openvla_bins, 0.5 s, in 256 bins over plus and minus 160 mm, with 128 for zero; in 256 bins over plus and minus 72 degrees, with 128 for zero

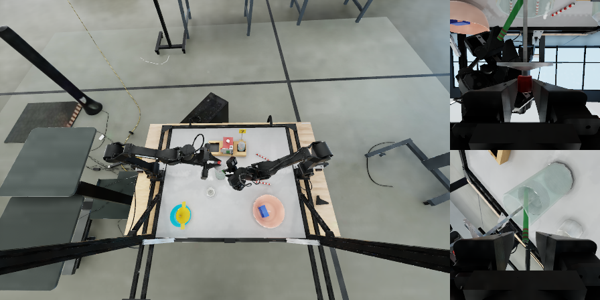R 7 129 902, -75 4 66, 35 87 34, 28. L -31 69 860, 95 16 27, 3 -90 43, 18. Camera 1026, -3 -42 -91

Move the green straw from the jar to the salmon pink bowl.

126 129 130 128 128 129 0 128 128 128 128 128 128 0
